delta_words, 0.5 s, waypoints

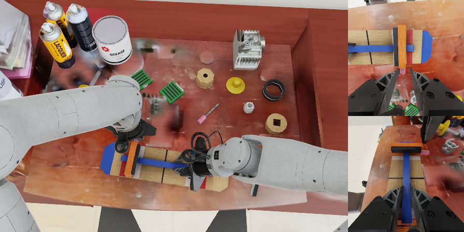R 1 928 218, -65 75 10, 16 0 99, 18. L -121 892 289, 0 100 -1, -99 0 16, 30. Camera 972, 0 93 38, 100 0 0

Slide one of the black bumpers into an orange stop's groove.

R right 2 up 6 away 4 tipaway 0 close 18 L right 3 up 27 away 3 tipright 1 open 1
